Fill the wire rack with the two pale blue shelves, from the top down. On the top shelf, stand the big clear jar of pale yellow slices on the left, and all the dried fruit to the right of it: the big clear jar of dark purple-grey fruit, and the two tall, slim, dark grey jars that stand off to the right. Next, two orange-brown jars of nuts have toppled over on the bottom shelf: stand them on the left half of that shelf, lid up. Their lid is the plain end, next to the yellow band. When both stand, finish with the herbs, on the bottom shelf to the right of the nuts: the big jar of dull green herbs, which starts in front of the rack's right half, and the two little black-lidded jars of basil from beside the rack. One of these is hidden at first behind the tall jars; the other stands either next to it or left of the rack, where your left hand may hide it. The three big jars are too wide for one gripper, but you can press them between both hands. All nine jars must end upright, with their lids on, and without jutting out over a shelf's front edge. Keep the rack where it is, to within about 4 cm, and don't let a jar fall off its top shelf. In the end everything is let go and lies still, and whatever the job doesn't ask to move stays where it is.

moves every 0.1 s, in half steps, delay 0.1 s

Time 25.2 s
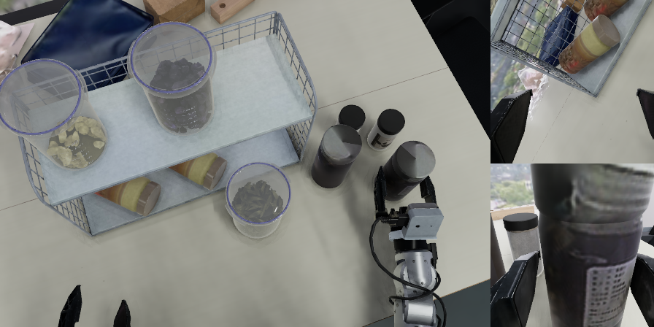C570 R568692322496496600600502504062e567689231 L453685268499521598558580483079e467676181

R488406492502490501490
R475386491504482501490
R464378489503476503490
R456380487502472505490
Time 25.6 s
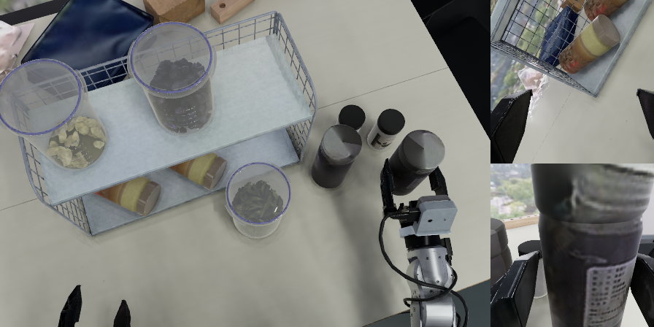C570 R566677321489496599599501511062e572687230 L453685268499521598558580483079e467676181

R450380485501472504490
R446382485501470503490
R433394487499472502490
R424408488497476503490
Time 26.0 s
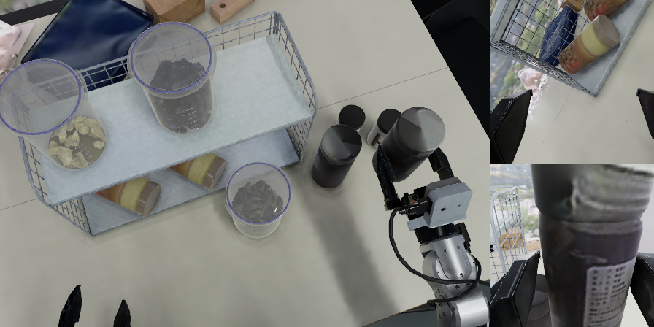C570 R555653319470494595595500530062e579681241 L453685268499521598558580483079e467676181

R407426488497480503490
R397442491495484502490
R387464496494488500490
R382476498494490500490
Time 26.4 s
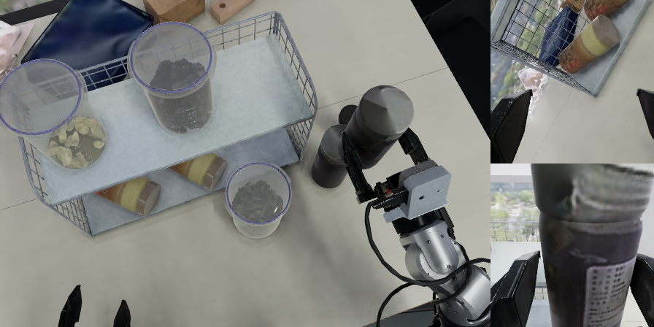C570 R536638317460491591591501541062e577675258 L453685268499521598558580483079e467676181

R392492506492494499490
R408496514492496499490
R438502520492500499490
R457502521
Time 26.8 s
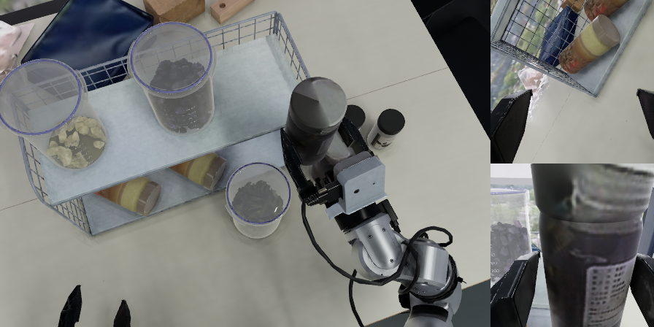C570 R518636316454494589589500546062e568671270 L453685268499521598558580483079e467676181

R483500517
R495496513
R503494510
R504490508
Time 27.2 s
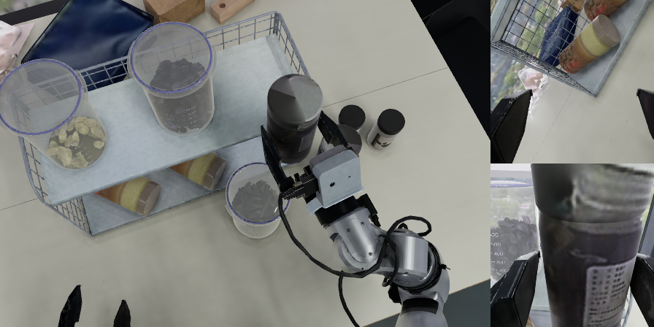C570 R516637318455496589589499545062e565670272 L453685268499521598558580483079e467676181

R504490508
R504490508
R502492505
R501494503
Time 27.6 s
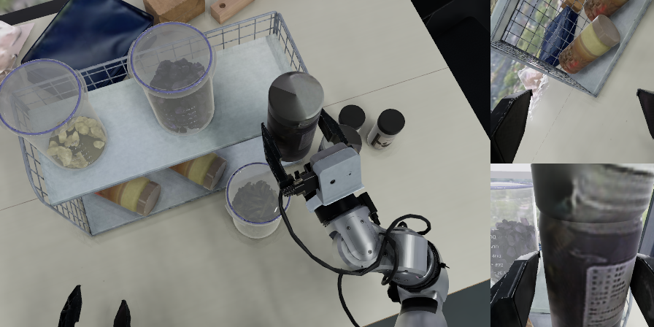C570 R516636318456496590590501544062e565670272 L453685268499521598558580483079e467676181

R501496503
hold
hold
hold
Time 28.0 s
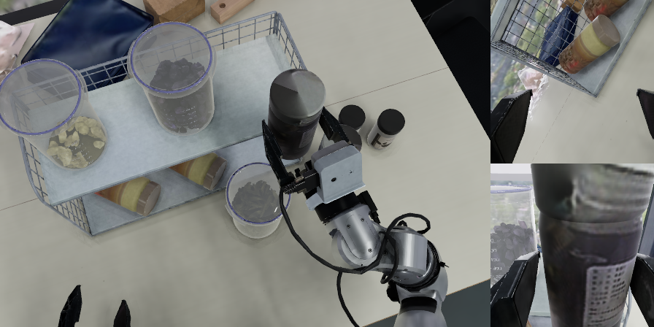C570 R516636319456495590590501544062e564669273 L453685268499521598558580483079e467676181

hold
R474496519
R451490536500498500490
R444494575
R453502604
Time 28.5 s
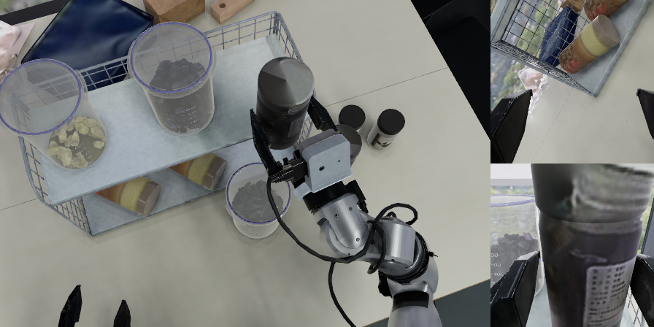C570 R509633324455494589589502546062e560667276 L453685268499521598558580483079e467676181

R475508625
R488510629
R498514614
R503520599
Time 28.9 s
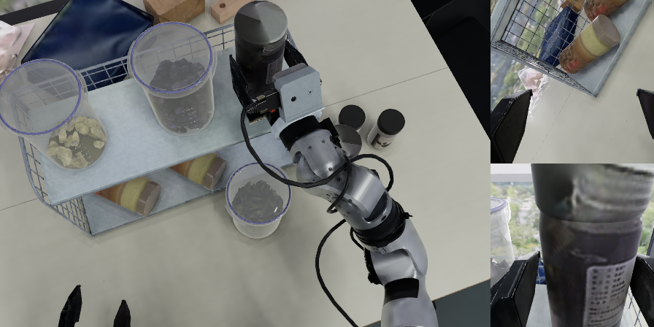C570 R506636346456497590590502544062e555662279 L453685268499521598558580483079e467676181

R502526560
R498526531
R495510507506498500490
R496500501
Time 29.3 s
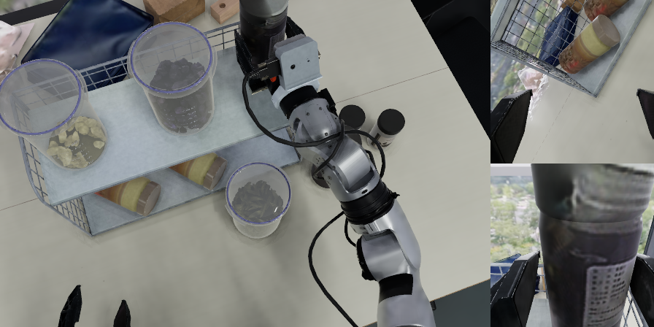C570 R507641355457496590590502543062e553660280 L453685268499521598558580483079e467676181

R495498496
R495498496
R495498496
R495498496
R495498496
R497498497
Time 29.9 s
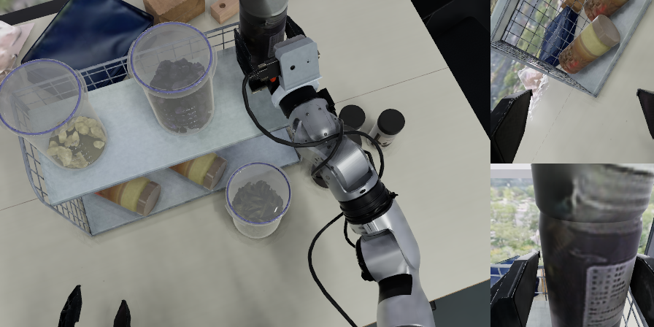C570 R507641355457495590590501543062e553661280 L453685268499521598558580483079e467676181

hold
hold
hold
hold
R500500500500500500515
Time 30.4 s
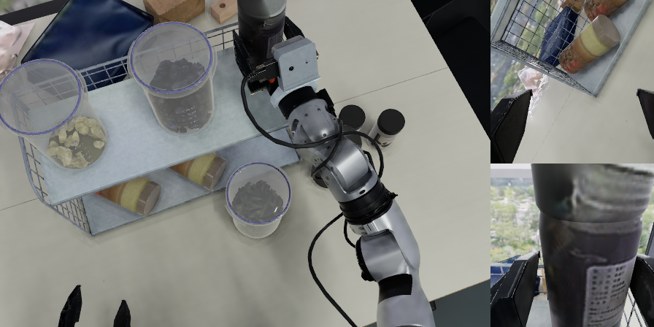C570 R507641354457495590590501544062e553661280 L453685268499521598558580483079e467676181

R500500500500500500515
R502500501500500500511
hold
hold
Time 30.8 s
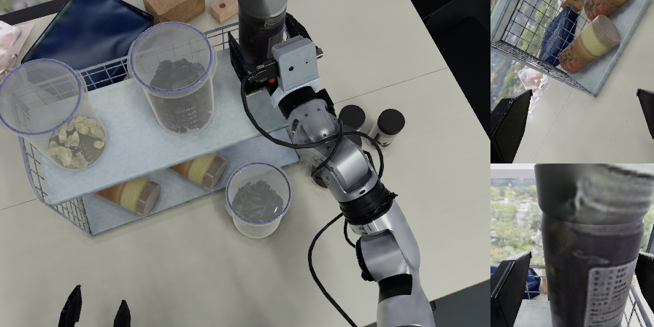C570 R506640354456495590590501544075e554661280 L453685268499521598558580483079e467676181

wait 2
R512498479
R522496455
R535494425
R538496410
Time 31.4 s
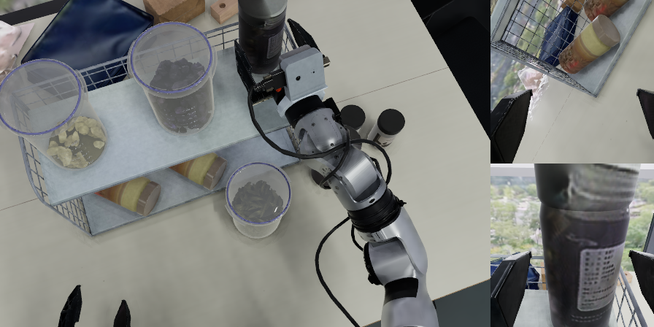C570 R510641348457496590590501543075e559665277 L453685268499521598558580483079e467676181

R547514402499500502500
R554532400499504502500
R560552402502506501500
R561558407504506501500
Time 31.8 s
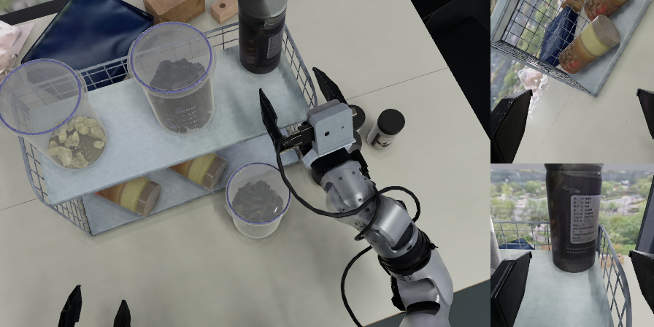C570 R520649331458498591591501542075e569673266 L453685268499521598558580483079e467676181

R565562413506508502500
R567570420506510502500
R566582439508510503500
R565590455509508503500
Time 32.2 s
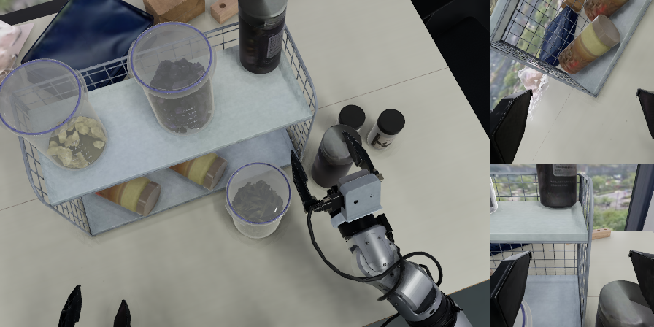C570 R531663318463500593593502537075e578680247 L453685268499521598558580483079e467676181

R555598475510506501500
R550606486507506498500
R539602492505504498500
R534600493
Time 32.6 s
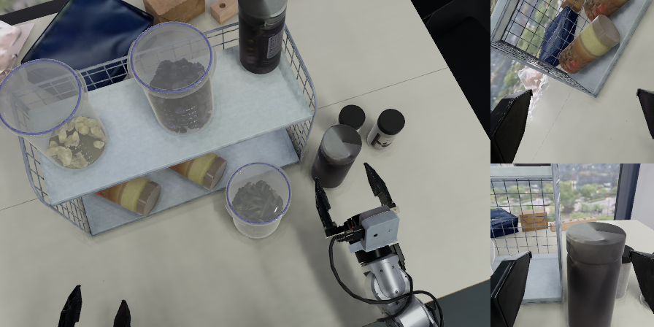C570 R542682314468494595595503532075e577684230 L453685268499521598558580483079e467676181

R525578494499502497500
R519562494
R507536492
R503522492
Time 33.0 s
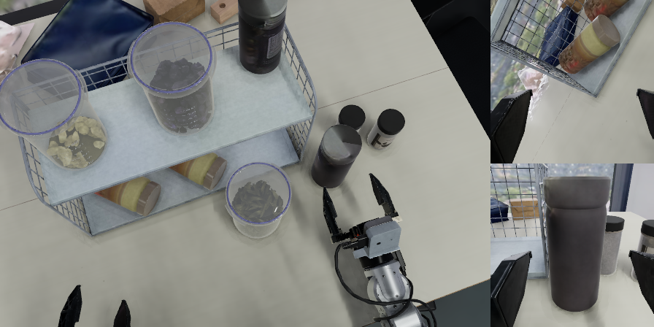C570 R546692315469493595595502531075e574685229 L453685268499521598558580483079e467676181

R499514491
R499512491
R499512491
R499512491
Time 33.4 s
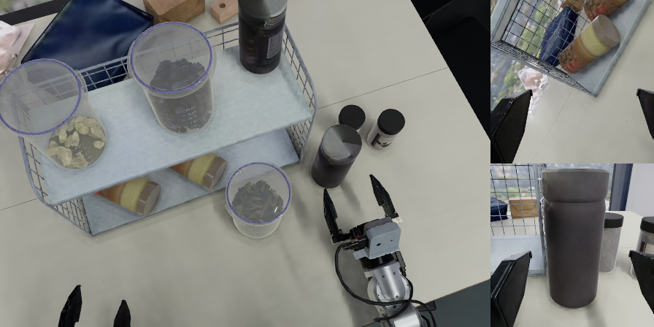C570 R545692314469494595595501531075e574686229 L453685268499521598558580483079e467676181

R500510494
R499506496
hold
hold
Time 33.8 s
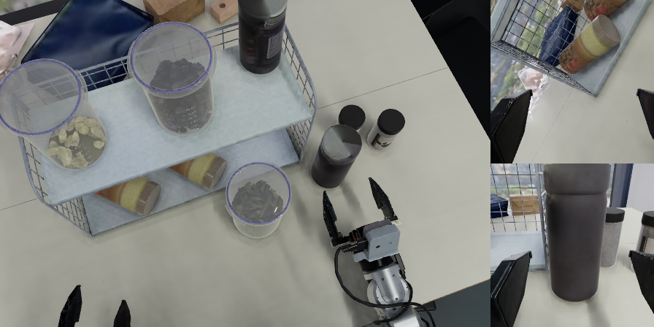C570 R545693314469495595595502531075e574686228 L453685268499521598558580483079e467676181

hold
hold
R492498523
R484494545
R480498563
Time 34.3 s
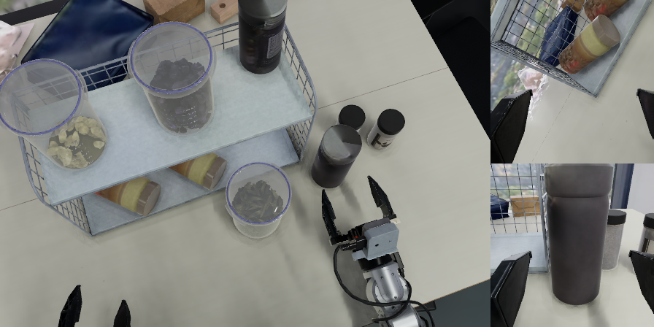C570 R543692317468493595595502532075e573686231 L453685268499521598558580483079e467676181

R481504565
R490506554
R494506540
R498506523
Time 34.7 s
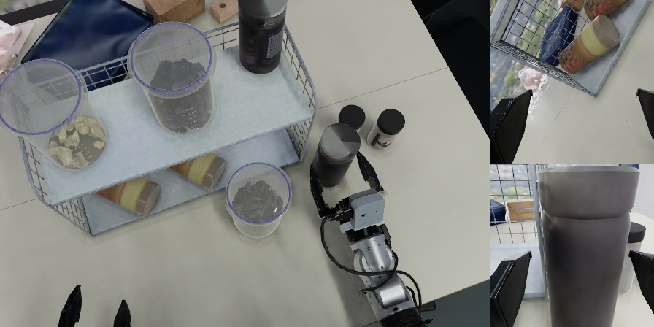C570 R540692326469494595595502532075e570688240 L453685268499521598558580483079e467676181

R502502511
R502500505
R502496505
R502496505
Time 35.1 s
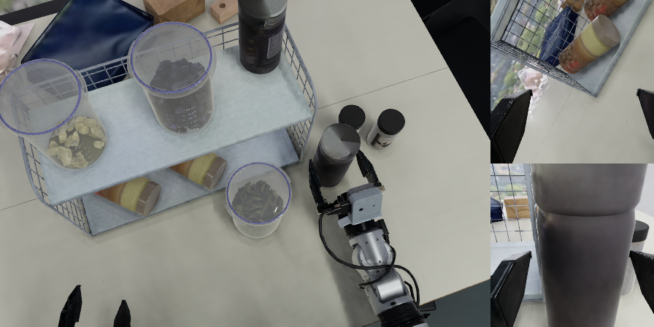C570 R540692327469495595595502531075e569688241 L453685268499521598558580483079e467676181

R502496505
R503496503
R501498503
hold
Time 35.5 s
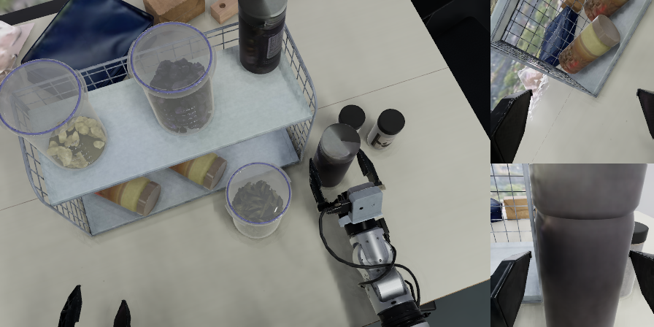C570 R540692328469495595595501531075e569688241 L453685268499521598558580483079e467676181

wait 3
R500500500500500500473
R500500500499500502473
R500500500500500500484
R500500500500500500487
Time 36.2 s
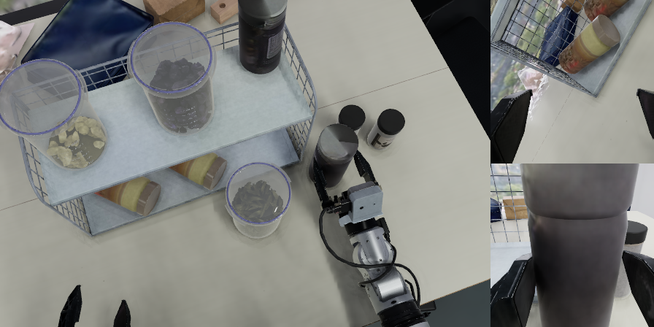C570 R540692328469495595595501531062e570688241 L453685268499521598558580483079e467676181

R500500500500500500487
R500498500500500500487
R499470496
R501442492
R490408481501496503490
R478386477505492504490
